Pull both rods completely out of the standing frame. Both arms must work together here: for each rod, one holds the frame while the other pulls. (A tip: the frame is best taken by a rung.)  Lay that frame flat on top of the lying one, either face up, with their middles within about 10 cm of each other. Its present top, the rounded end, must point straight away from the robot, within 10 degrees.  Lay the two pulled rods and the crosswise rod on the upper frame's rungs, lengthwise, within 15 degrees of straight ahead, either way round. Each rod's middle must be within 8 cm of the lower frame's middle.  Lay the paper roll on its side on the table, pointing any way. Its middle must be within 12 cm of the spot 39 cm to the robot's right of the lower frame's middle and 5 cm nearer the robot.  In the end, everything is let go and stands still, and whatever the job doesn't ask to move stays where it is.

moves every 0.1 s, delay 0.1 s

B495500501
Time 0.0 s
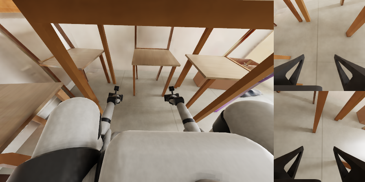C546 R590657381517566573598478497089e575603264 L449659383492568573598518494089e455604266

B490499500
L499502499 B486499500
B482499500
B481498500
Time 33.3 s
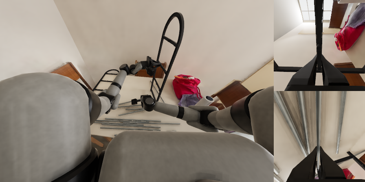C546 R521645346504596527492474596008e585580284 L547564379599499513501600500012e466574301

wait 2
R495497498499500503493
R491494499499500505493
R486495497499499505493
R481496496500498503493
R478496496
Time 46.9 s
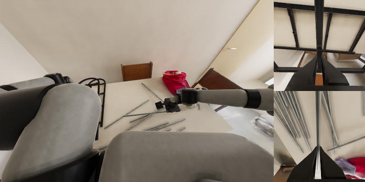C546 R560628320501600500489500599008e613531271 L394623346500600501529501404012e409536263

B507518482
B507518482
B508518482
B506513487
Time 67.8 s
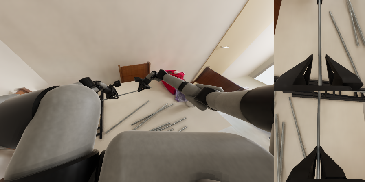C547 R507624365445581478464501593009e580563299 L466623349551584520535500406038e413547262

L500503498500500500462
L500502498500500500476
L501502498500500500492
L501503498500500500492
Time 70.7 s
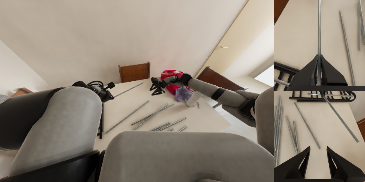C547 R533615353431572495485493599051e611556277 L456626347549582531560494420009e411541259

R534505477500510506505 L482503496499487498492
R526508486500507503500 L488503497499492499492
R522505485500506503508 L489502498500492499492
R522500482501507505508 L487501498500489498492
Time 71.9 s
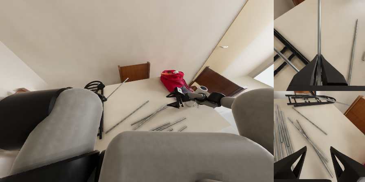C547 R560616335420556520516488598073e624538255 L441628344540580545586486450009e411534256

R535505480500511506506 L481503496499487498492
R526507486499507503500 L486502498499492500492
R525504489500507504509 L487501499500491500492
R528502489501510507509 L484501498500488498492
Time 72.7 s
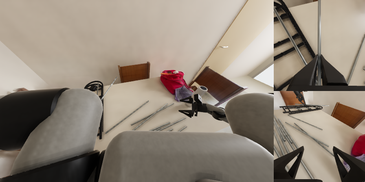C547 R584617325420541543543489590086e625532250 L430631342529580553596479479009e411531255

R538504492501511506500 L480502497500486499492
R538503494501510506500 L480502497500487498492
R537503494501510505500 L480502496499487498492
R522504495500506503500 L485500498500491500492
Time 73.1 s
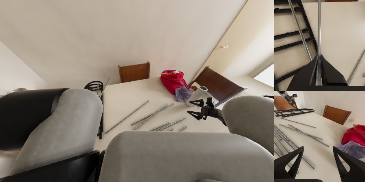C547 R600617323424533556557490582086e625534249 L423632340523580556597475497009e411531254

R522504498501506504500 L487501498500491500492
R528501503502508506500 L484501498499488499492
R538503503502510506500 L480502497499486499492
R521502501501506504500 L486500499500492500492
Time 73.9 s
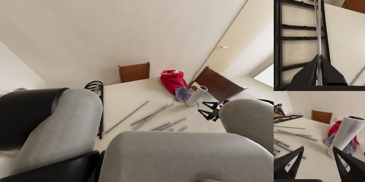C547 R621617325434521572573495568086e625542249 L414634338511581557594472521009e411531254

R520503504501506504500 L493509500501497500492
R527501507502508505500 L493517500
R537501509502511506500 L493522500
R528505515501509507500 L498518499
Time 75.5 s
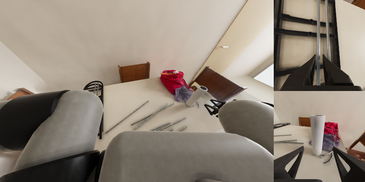C547 R639618334449508585586501552086e624554250 L412641336509582557592471526020e411535254

L506469493503502502500
L518475483503506502500
L517483484502506501500
L517491483502508502506
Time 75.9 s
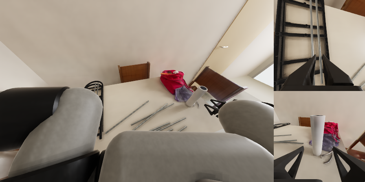C547 R639618334449508585586501552086e624554250 L417631332512580559594472520020e412524252

L523494482504511502506
L532498476504513501500
L517498486503507501500
L518499486502507501500
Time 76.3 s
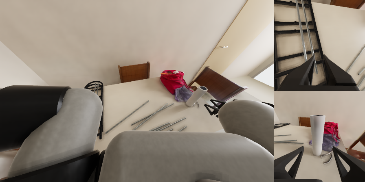C547 R639618334449508585586501552086e624554250 L425629327518577562596473505025e413520250

L526500483503510502500
L534502476503512501500
L520501484502507501500
L518501485502509503500
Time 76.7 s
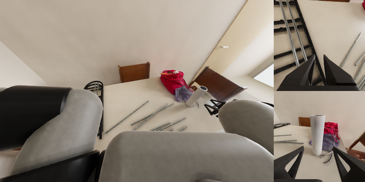C547 R639618334449508585586501552086e624554250 L436630320526574562596475490025e414519249

L525501484503514505500
L521503485501510503500
L517503487501511504500
L521502487502515506500
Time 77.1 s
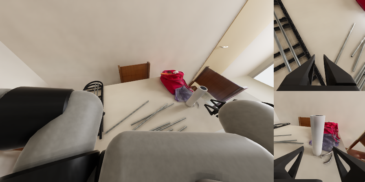C547 R639618334449508585586501552086e624554250 L444630315533574559594482471025e414519249

L527504483501518506500
L528505483500518506500
L527506483500518507500
L528505485501518506500
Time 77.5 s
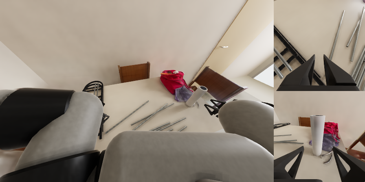C547 R639618334449508585586501552086e624554250 L455632308541576551584490447025e413520250

L517503492501511504500
L515503494501510504500
L515503494502513505500e499507495
L516502494501511503500e499507495
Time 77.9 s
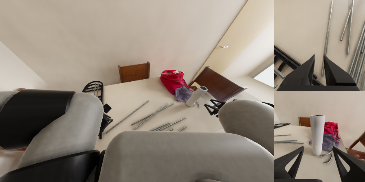C547 R639618334449508585586501552086e624554250 L463634304545578544573496432025e413522250

L512502500501507502500
L510502505502504502500
L510505501501503501500
L507504501
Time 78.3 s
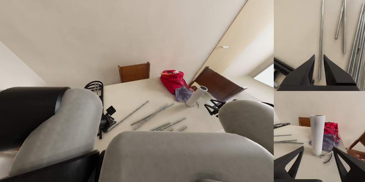C547 R639618334449508585586501552086e624554250 L467635303547578541568498426025e412525249

L506504501501502501500
L506504500
L506504501500502502500
L505504501
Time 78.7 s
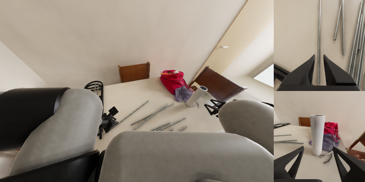C547 R639618334449508585586501552086e624554250 L470637303547579539566499425025e412528250

L503501501
hold
hold
hold
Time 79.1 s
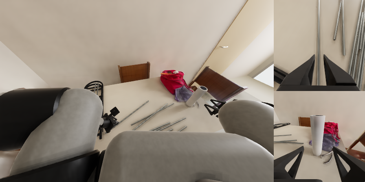C547 R639618334449508585586501552086e624554250 L470638303547579539565499424025e412531251

R492500509 L505511507
R484501518 L511522513
R479501523 L515524513
R477502524 L513520509
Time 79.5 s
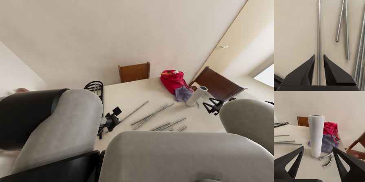C547 R636618340450509586586500551086e624554251 L474644307547579539565499424025e411537252

R480502521 L509513507
R483500519 L505509506
R486501517 L504507505
R486501517 L503507505
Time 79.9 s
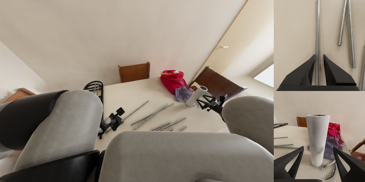C547 R630619348449509586586501551086e622556254 L477648309547579539565499424025e412545253

R487502518 L501504503
R488500518 L499502502
R492499511500500500460 L498501501501500500474
R496500504500500500460 L499500501501501500474
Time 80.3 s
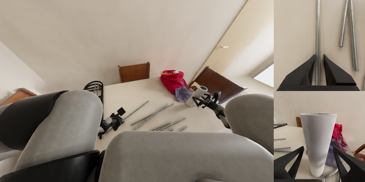C547 R626619354449508586586501551074e621558256 L477649310547579539565499424013e412547254

R498501500500499500471 L499500499500500500488
R497501499500499500489 L498500500500500500493
R498501499500499500490 L499500500500500500493
R497501499500499500490 L499500500500500500493
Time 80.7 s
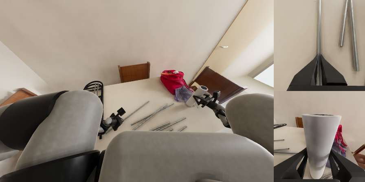C547 R626619354449508586586501551055e622558256 L478649310547579539565499424008e412546253

R498501499
R498501499
hold
R500487498 L501491498
R501474496 L503482495
R506465495 L506476493
R513461497 L506474494
R510473499 L503481495
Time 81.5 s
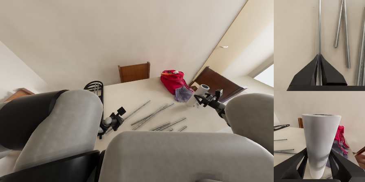C547 R625612352447510584585502553054e623551254 L479643308548578540564499423008e412542253

R506486501 L501488496
R504496501 L501492496
R502497501 L502492495e503488502
R502497501 L503491496e504488502
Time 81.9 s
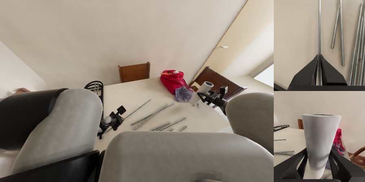C547 R626607352447510584585500553054e624546254 L480639305548579538564498423008e412537252

R502496501 L502488504
R502497501 L503488509
R501498501 L504494501
R501499501 L503497499
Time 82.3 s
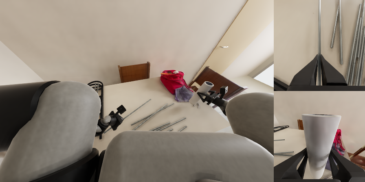C547 R627607352448509585585501552054e624546254 L480636307547579540564501423008e412534253

R502499500 L503498498
L503498498
L503498498
L503498499
hold
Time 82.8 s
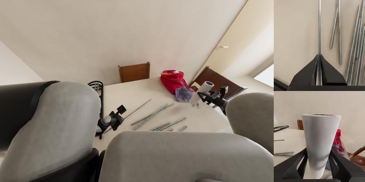C547 R627607352448509585586501552054e624546254 L480636306547579539564500423008e412534252

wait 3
R485501499499497495490 L486498505499494499492
R470502499497495489490 L472498510499489497492
R462501499497493488490 L466499512499488498492
R466496502499493488490 L462500513499488499492
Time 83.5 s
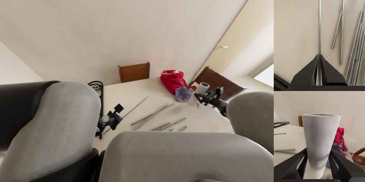C547 R617609351446516582583494556054e624543254 L473636309545578544573496432008e412531251

R467499500498493487490 L465498512499488497492
R466501499497493488490 L466498512500489498492
R467502499497494488490 L466498512500489498492
R466501500497494486490 L466497513499488497492
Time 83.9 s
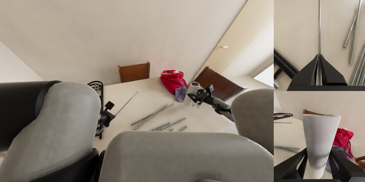C547 R605609351443528577576482563054e624538254 L461635313540576550584491446008e413527250

R467500500498493487490 L466497513499489498492
R467500500498493488490 L467497512499489498492
R467502499498494487490 L466497514500488498492
R466501499498494488490 L467496514500489498492
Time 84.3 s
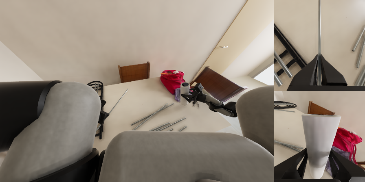C547 R591611351442541571566473570054e624534254 L448635317534577555592487462008e413525250

R467501501498493487490 L467496514500489497492
R466502502498493486490 L466496514500488497492
R464501502499493488490 L466496514500489498492
R463502502499493488490 L468495513500489498492
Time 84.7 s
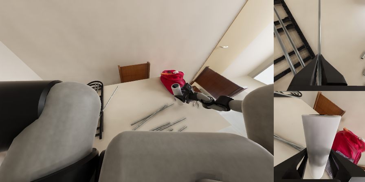C547 R578612351444553564554465576054e623533255 L435635321527576559596483479008e413524250

R464504503498494487490 L467495514500488497492
R463502503499493488490 L467495514500489497492
R463501504499493488490 L467495514500489497492
R464504504499493487490e497517513 L468495514500489497492
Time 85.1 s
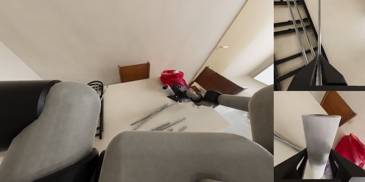C547 R565615351450565558542460581054e622536259 L422634326519576563598479496008e413524250

R462504504499493488490e496521515 L469497513499489498492
R461506503498493489490 L471497513499489497492
R462509501497493488490 L471497513500489496492
R460504504499493488490 L469497513500489497492
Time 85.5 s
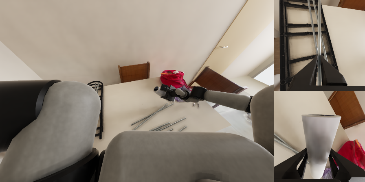C547 R551619352457575550528458586054e619543266 L409633330510576564596475514008e413525251

R460502508500493488490 L475501512499491497492
R461504507499493488490 L481505510499493497492
R462505508499493488490 L483508509500493497492
R463504509499493488490 L490512506500496498492
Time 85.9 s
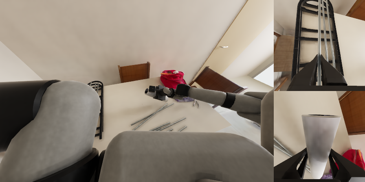C547 R537623354465583544512458590054e611550277 L399634335504576565593473526008e412528253

R463504510499493488490 L498517502
R463504510500494488490 L503520500
R476500508501496492490 L502511502
R474500507500496493490 L501506503
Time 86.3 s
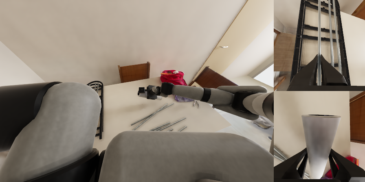C547 R523626355473588539499460591054e599553288 L399641334504577564592472528008e412533254

R474505509499496489490 L500505504
R464506509499494487490 L500506505
R471499506501495493490 L502505503
R473498509501495493490 L502503501500502500514
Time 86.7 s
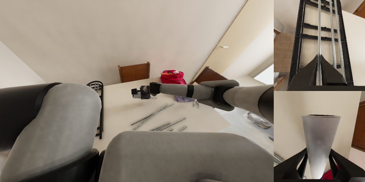C547 R511629357482592534488463592054e586553296 L398642335503576565592472528008e412535255

R475505510500496489490 L502502500500502500513
R465505509500494487490 L501502499500501500512
R470498504501495494490
R476504506501496494490 L500485500
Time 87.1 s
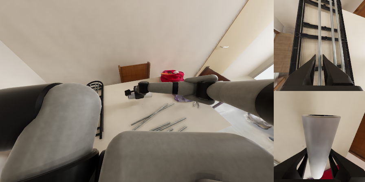C547 R503633359492595531478468592054e573553301 L398643335504576565592472528020e412535255

R480516508500497491490 L501471498
R483512505500497493490 L500475498
R482510500501497500490 L496471499
R495519501 L500468495
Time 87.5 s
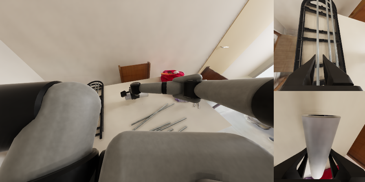C547 R496637361498595531473470591054e562555303 L399634336504575566592472526020e412528253

R503517502 L501479493
R501510501 L497473498
R497506502 L500468496
R497504503 L501477495
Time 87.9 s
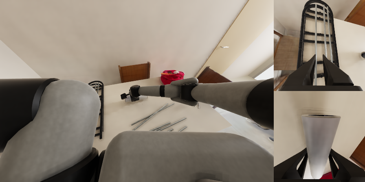C547 R497644361499595530473471592054e561558302 L400624333505576565592472526020e413521250

R499501502501499499521 L496487499
R498497503502499499521 L499499498
R498497503502499500516 L501502497
R500497503 L501502497
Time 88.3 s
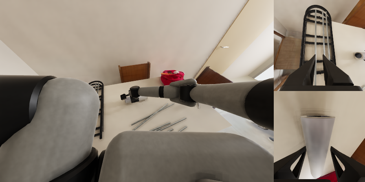C547 R497645361499595530473471592073e560559302 L398620334503575566593473526020e414517248

R500497503 L500501498
R500498502 L501501498
hold
hold
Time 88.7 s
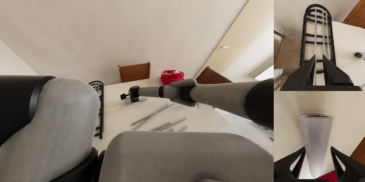C547 R497645361499595531473470591073e560557302 L399620333504575566592473527020e414517248

hold
R500486495
R500472491
R502477495
R506482495
R508485492498503499500
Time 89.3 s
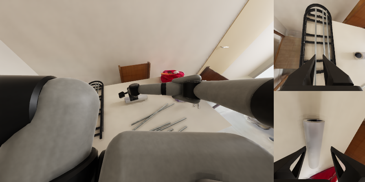C547 R495636360497594533471467590073e563553303 L399620333504576565592473527020e414517248

R505481491
R503488496
R504491496
R505491495
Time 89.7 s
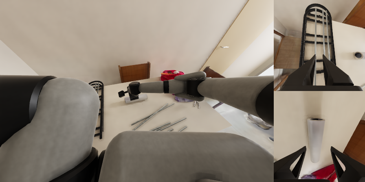C547 R496630357497594533471468590073e565550303 L399620333504576565592473527020e414517248

R504489495
R503492495
R504494496
R504494496
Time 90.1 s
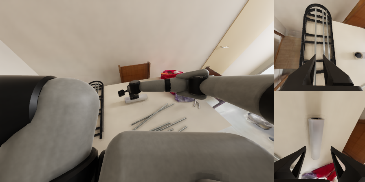C547 R496627356497594533471467590073e566548304 L399620333504576565592473527020e414517248

R504493496
R504493496
R504497497
R504500498
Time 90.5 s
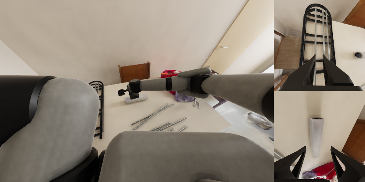C547 R496624355497594533471467590073e567547304 L399620333504576565592473527020e414517248

R504501498
R504501498
R503501497
R503501497
R502500499
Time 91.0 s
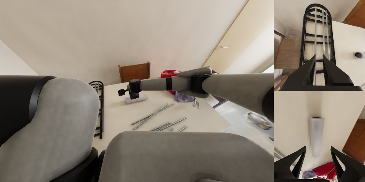C547 R496624355498595532472468591073e567547304 L399620333504576565592473527020e414517248

hold
hold
hold
hold
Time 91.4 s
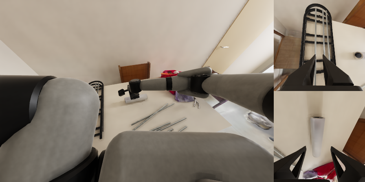C547 R497625355498595532472469591073e567547304 L399620333504576565592473527020e414517248

hold
hold
hold
hold
